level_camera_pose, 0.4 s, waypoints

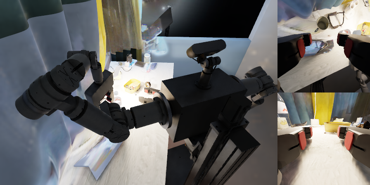R 35 945 1051, -92 6 39, 39 1 92, 106. L -224 761 721, -8 95 29, 53 -21 82, 106. Camera 981, 0 66 75, 100 0 0
R509736513408506539539501592106 L444690430492595529553479582106

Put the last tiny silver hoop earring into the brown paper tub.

R507736514408506539540502592106
